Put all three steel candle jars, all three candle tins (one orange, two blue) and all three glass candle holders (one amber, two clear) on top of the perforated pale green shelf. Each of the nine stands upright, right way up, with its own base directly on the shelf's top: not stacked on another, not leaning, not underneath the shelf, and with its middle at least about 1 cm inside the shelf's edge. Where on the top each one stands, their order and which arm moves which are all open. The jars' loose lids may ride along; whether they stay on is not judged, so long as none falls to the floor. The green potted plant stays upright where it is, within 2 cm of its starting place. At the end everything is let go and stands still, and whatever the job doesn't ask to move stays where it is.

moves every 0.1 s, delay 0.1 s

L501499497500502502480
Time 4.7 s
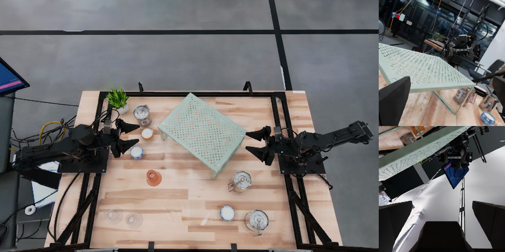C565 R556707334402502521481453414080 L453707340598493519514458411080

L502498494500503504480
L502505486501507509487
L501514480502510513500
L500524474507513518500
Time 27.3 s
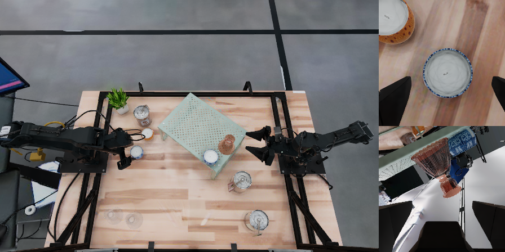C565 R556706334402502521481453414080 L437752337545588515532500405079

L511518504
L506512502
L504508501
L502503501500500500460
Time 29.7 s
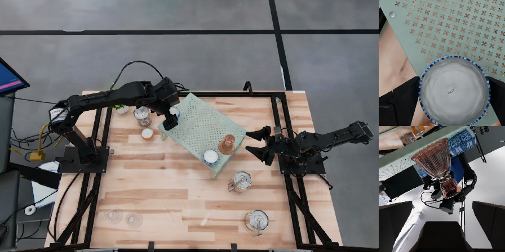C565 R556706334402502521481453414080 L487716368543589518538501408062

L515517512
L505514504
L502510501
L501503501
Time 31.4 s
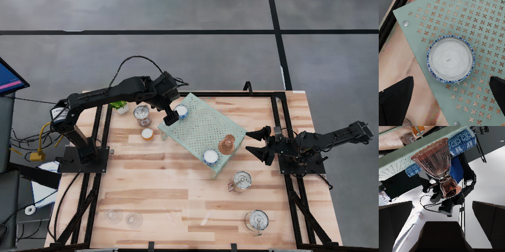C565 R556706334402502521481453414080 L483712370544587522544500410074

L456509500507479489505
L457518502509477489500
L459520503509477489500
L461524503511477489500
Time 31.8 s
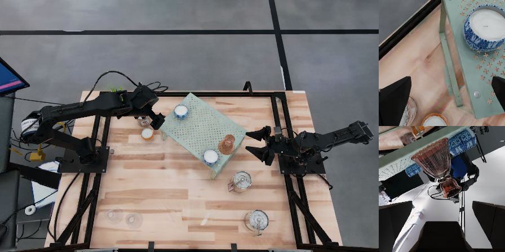C565 R556706334402502521481453414080 L466716370546577544568501426079

L462527504511477490500
L462528499512478491500
L462527495512478492500
L466524495512480494500
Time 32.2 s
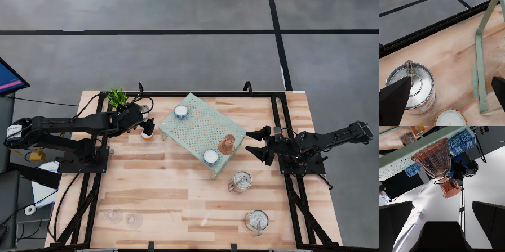C565 R556706334402502521481453414080 L451727370538563568587502451079

L469521500511480495500
L482517503507488496500
L491514506504494498500
L498507505
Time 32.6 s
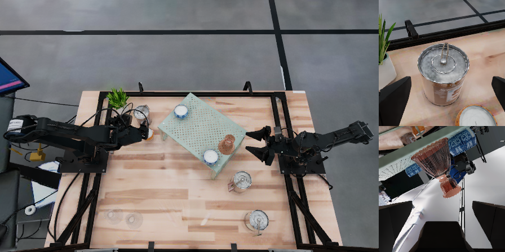C565 R556706334402502521481453414080 L441735370524551582596501471079

L499502501
L500499500
L501499500
hold
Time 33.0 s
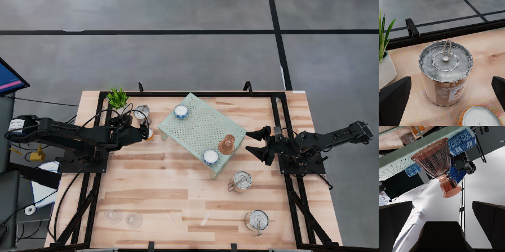C565 R556706334402502521481453414080 L440736370524551583596502472079

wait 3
L502505507
L503511514
L504520523
L507525528500499500500
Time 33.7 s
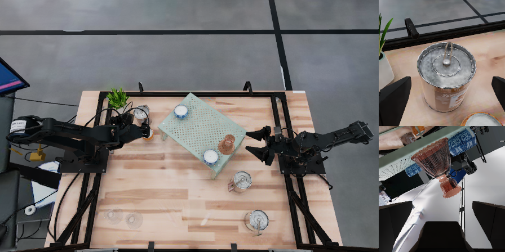C565 R556706334402502521481453414080 L441739374524550583596501472079

L506525527
L506521522
L504515514
L503510509
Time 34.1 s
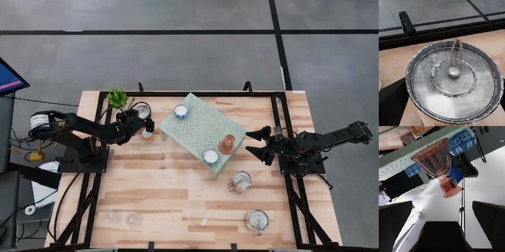C565 R556706334402502521481453414080 L444748384523550583596501473079

L501505504500500500460
L500502501500500500460
L500500500499501500460
L500500500499501500460
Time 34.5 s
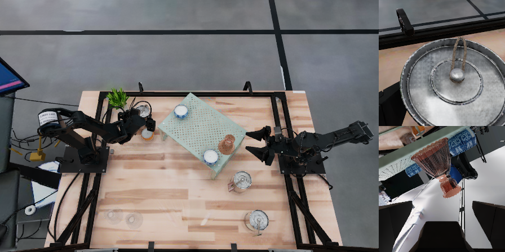C565 R556706334402502521481453414080 L444750385523550583596501473075

L500500500500500500460
hold
hold
L500493500
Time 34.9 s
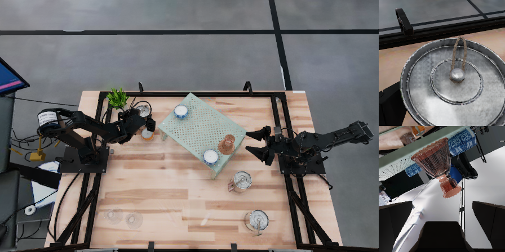C565 R556706334402502521481453414080 L444750385523551583596501473075

L500486500
L501468500
L503453501500501500490
L512440504500503500490
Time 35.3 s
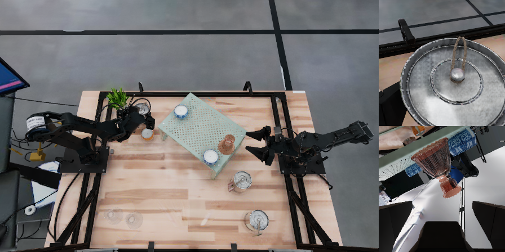C565 R556706334402502521481453414080 L445742385523551583596501472075

L519435507500505500490
L533439511501507500490
L543447514501509499490
L553461516500511499490
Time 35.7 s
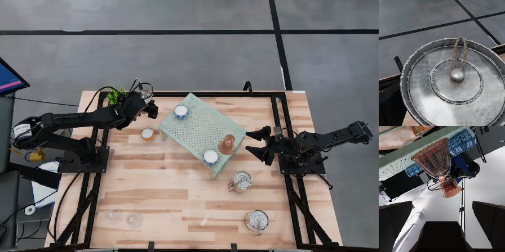C565 R556706334402502521481453414080 L454718389529551581594502465075

L558469518500512499490
L562479517500512500490
L564482516501512500490
L565486511501513499490
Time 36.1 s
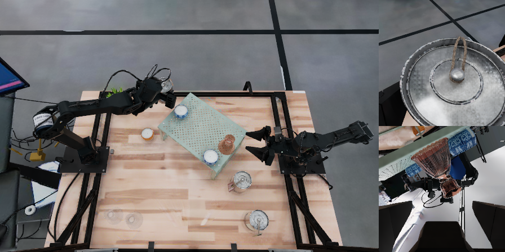C565 R556706334402502521481453414080 L478708396542552575587501451075

L565489507501513499490
L560493495500515499490
L554495484500517499490
L538501475500516500490
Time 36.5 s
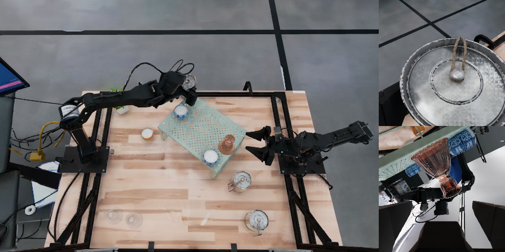C565 R556706334402502521481453414080 L503706397555551566576501435075

L524507472501513500490
L511513481501507499490
L505516491500504499490
L500512498
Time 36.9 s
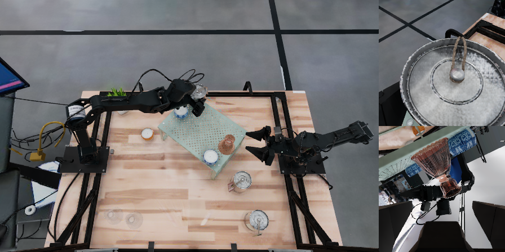C565 R556706334402502521481453414080 L512710388565551556565501424075

L500507500
L500503500
hold
hold
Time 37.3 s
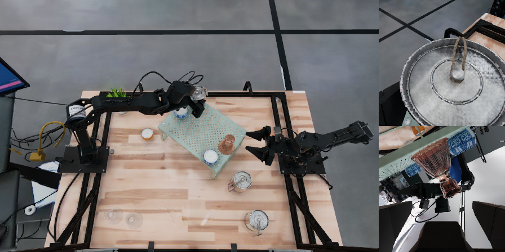C565 R556706334402502521481453414080 L512712388566550556565500424075

hold
L500501500500500501514
L500501500500500501506
L497496497500500500505
